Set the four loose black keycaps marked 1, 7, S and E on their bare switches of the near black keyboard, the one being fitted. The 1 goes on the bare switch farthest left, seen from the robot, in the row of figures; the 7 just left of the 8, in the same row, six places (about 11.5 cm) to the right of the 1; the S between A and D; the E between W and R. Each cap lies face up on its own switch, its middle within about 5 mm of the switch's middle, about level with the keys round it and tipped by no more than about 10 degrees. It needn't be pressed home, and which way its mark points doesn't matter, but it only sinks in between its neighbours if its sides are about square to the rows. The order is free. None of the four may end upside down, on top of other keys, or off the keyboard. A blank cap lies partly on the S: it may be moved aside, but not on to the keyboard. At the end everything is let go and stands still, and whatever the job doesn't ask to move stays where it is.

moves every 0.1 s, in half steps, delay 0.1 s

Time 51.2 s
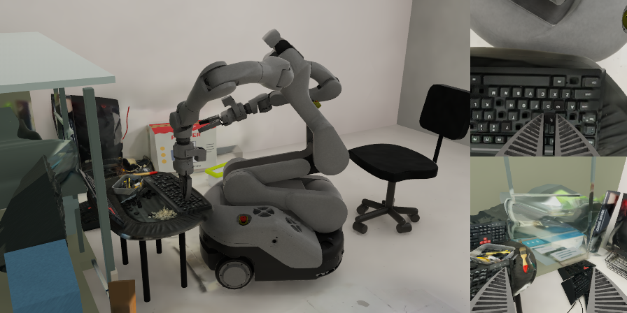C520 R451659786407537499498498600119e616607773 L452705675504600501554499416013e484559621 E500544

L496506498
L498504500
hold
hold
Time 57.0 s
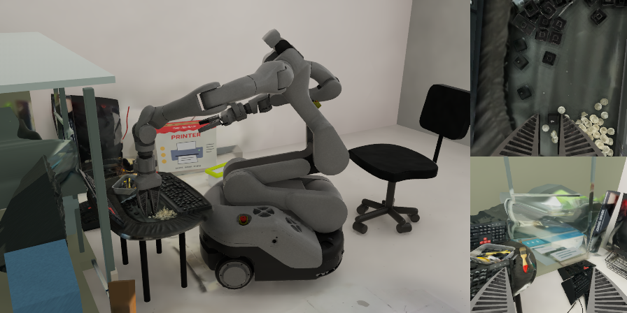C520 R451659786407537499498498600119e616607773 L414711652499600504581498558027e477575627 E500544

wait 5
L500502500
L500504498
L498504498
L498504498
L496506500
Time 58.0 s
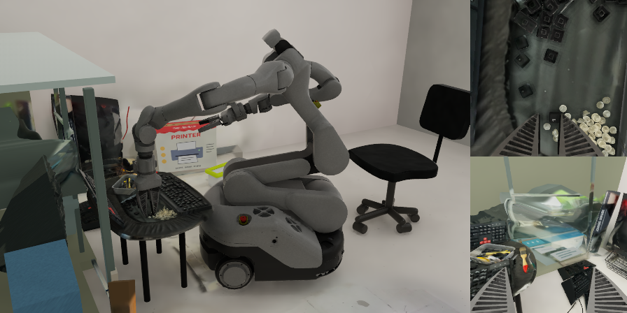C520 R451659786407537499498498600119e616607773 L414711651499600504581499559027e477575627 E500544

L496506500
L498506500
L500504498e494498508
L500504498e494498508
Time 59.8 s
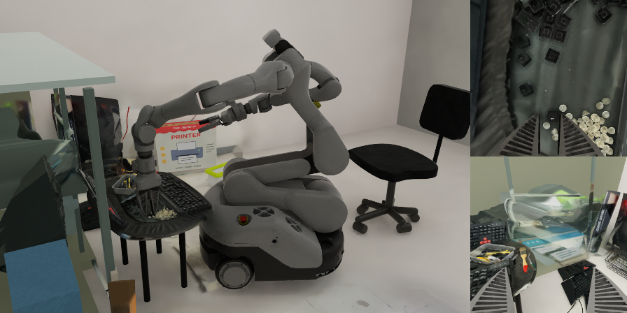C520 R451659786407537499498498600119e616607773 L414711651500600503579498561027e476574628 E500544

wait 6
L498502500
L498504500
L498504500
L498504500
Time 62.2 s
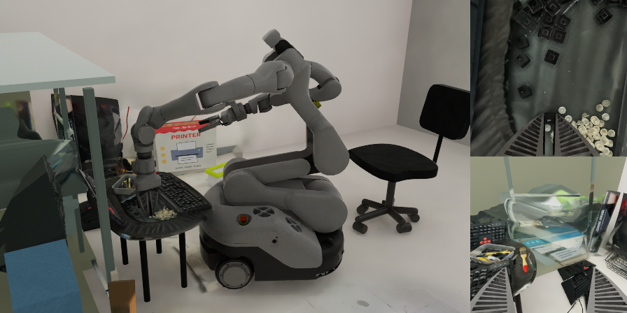C520 R451659786407537499498498600119e616607773 L414711652500600504579497561013e476575629 E500544

hold
hold
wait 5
L502492500
L502484500
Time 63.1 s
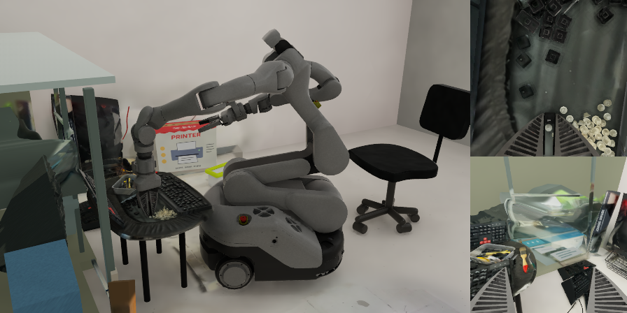C520 R451659786407537499498498600119e616607773 L414711652500600504580498560013e476574628 E500544

L500476498498508500500
L500472496498518498500
L498468500500524500500
L494464504502526502500
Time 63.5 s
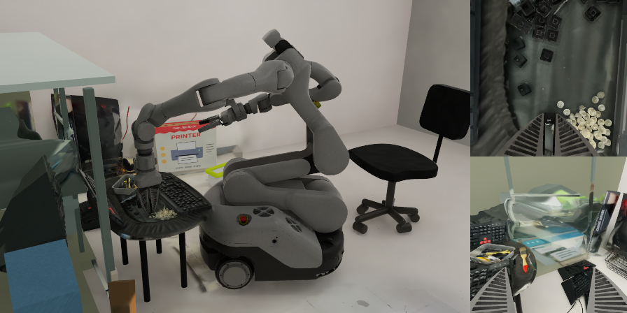C520 R451659786407537499498498600119e616607773 L415707651501600503586498551013e477571627 E500544

L502470504502528500500
L508474506502528500500
L520482511500532500500
L532488511500536500500
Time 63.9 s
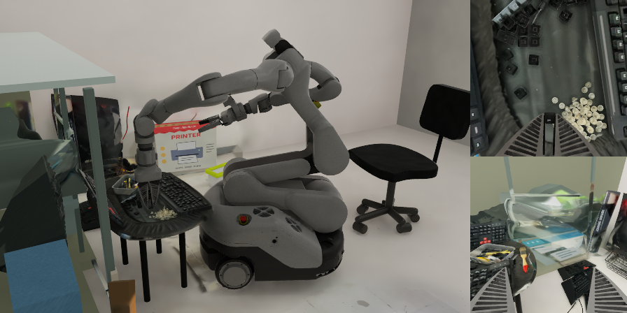C520 R451659786407537499498498600119e616607773 L417703652501600503594498535013e479567625 E500544

L537492516502538500500
L537494516502538500500
L539494516502538500500
L539494516500538500500
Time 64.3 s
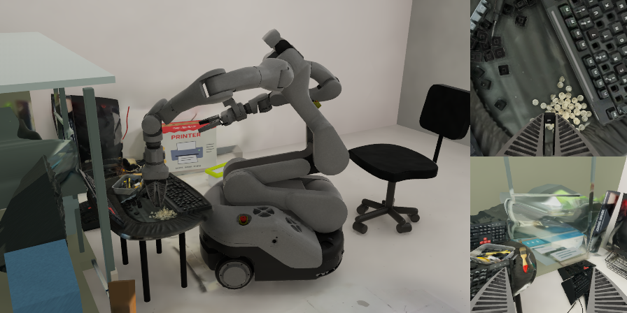C520 R451659786407537499498498600119e616607773 L425702655502600503600498508013e483563621 E500544

L539494516500538500500
L539494516502538500500e523496477
L539496516502538500500e523500477
L543500516500536498500
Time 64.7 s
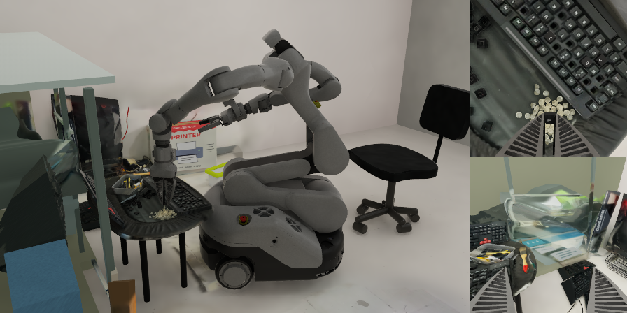C520 R451659786407537499498498600119e616607773 L435702658502600502597498476013e487561617 E500544

L543498516500536498500
L541496516502538500500
L541496514502538500500
L539496514500538500500
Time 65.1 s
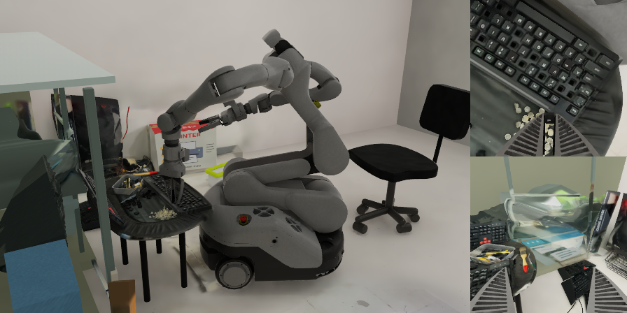C520 R451659786407537499498498600119e616607773 L444702661503600502587498451013e491560614 E500544

L537496514500536500500
L533498513500532498500
L520498507500520498500
L512500502500516500500
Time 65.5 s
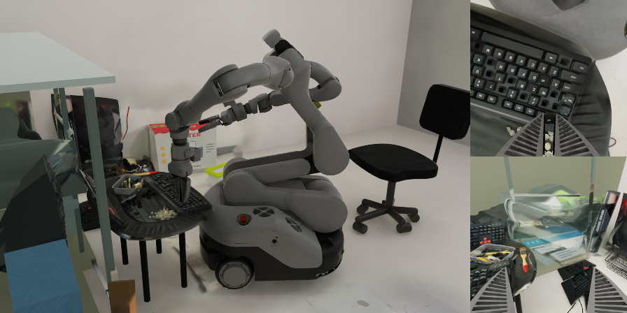C520 R451659786407537499498498600119e616607773 L451702663504600501574498433013e493560612 E500544

L512502500500516500500
L512504502500516500500
L506506502500514500500
L504508500500512500500
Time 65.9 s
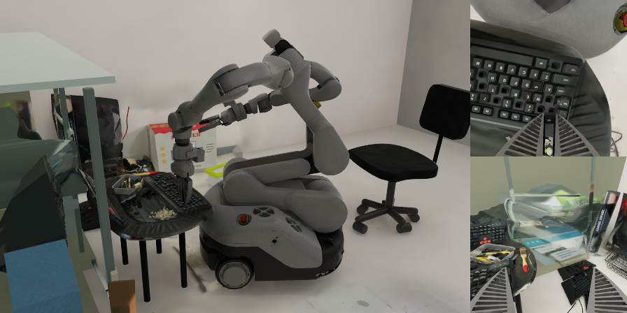C520 R451659786407537499498498600119e616607773 L453703663504600501566498425013e493559612 E500544

L500508498500512500500
L500510498500514500500
L502512496498514500500
L504512496498512498500
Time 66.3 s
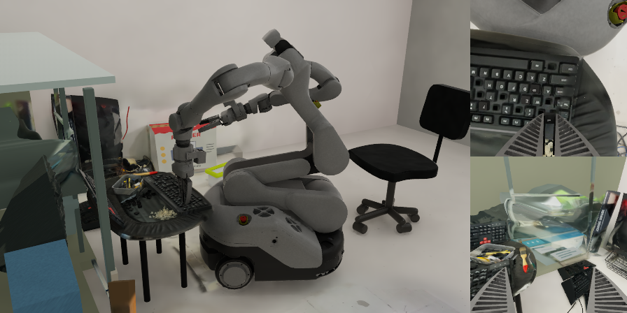C520 R451659786407537499498498600119e616607773 L453704663503600501560499420013e492560613 E500544

L502510496500510498500
L500510496
L502510496
L502508496
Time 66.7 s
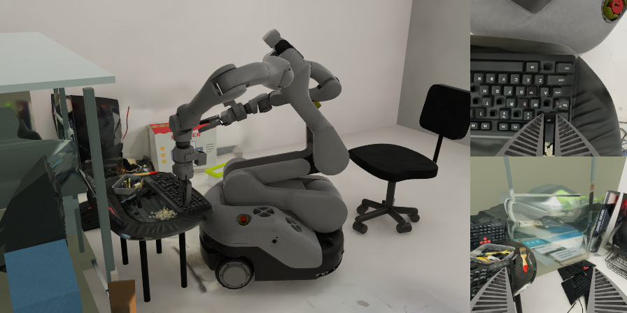C520 R451659786407537499498498600119e616607773 L453705663504600501555499416013e491560614 E500544

L500504496
L500502496
L500502496
L500502496
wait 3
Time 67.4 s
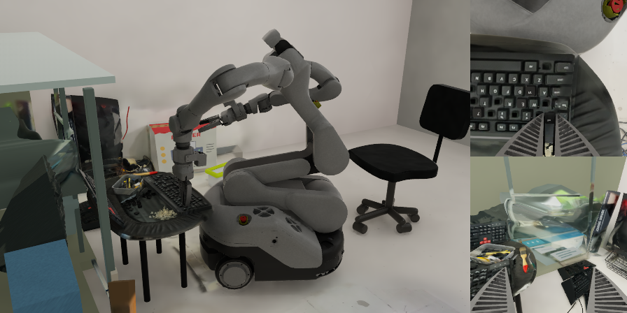C520 R451659786407537499498498600119e616607773 L453706663504600501555498416013e491560614 E500544

hold
L500500500500500500509
L500500500500500500509
L500500500500500500507
hold
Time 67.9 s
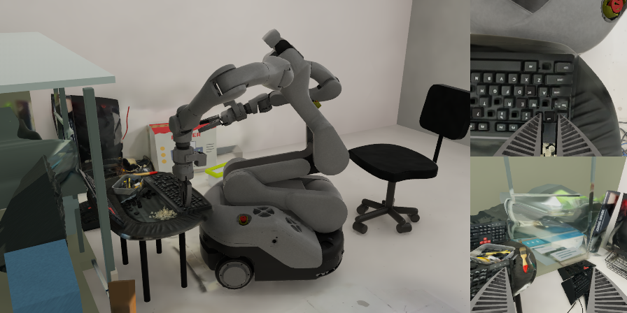C520 R451659786407537499498498600119e616607773 L453706663504600501555498417021e491560614 E500544

hold
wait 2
L500488500
L500476500
L494452498
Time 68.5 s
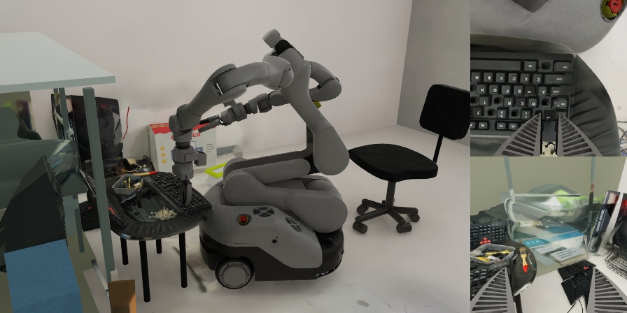C520 R451659786407537499498498600119e616607773 L453704662504600500555498416021e492559613 E500544

L486434495
L459430480
L433434469
L431446467
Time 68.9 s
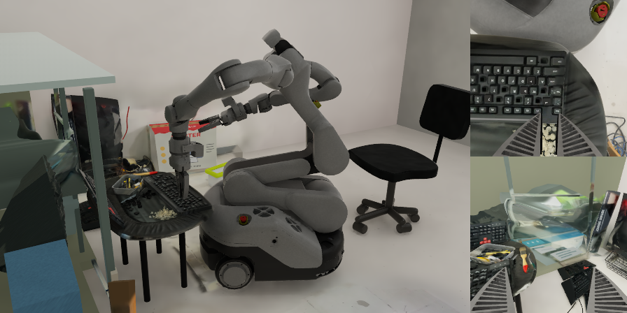C520 R451659786407537499498498600119e616607773 L449694659505600500555497416021e495555612 E500544

L443458476
L461472486
L474480493
L486486501e494484510
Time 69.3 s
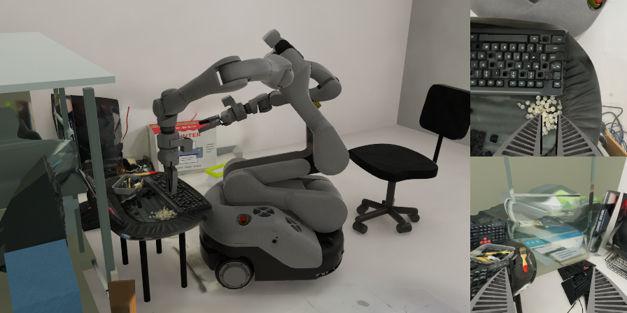C520 R451659786407537499498498600119e616607773 L440687653504600500555497417021e494552613 E500544

L490490506e496486510
L492494504
L496496504
L498498504
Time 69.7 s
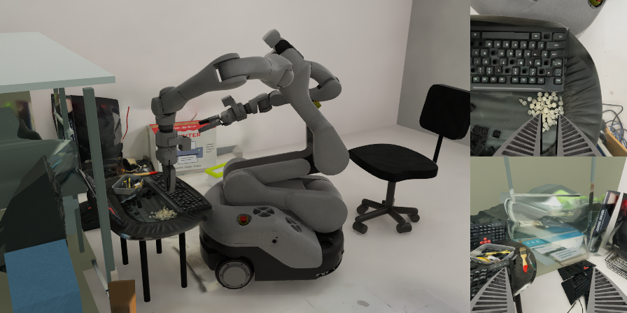C520 R451659786407537499498498600119e616607773 L439686653504600500555498416021e494550614 E500544

L498498504
hold
hold
hold
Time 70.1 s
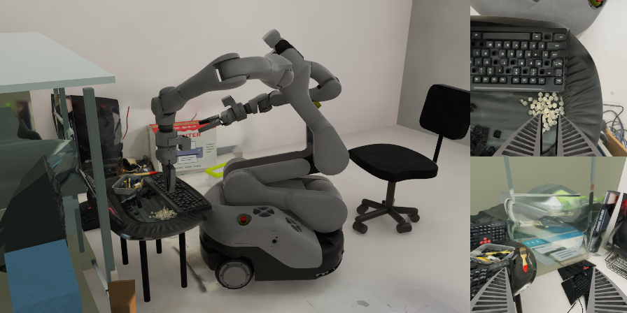C520 R451659786407537499498498600119e616607773 L439686653504600500555498416021e494550614 E500544

hold
hold
hold
hold
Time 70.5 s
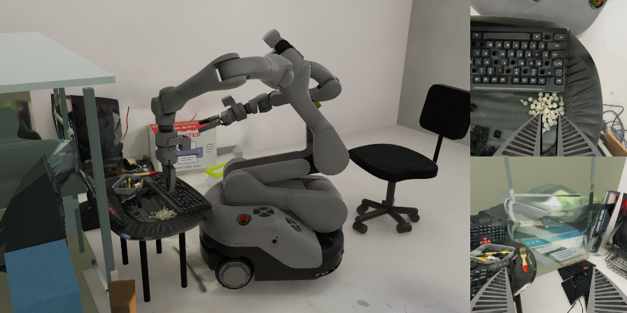C520 R451659786407537499498498600119e616607773 L439686653504600500555498417021e494550614 E500544

hold
hold
hold
hold
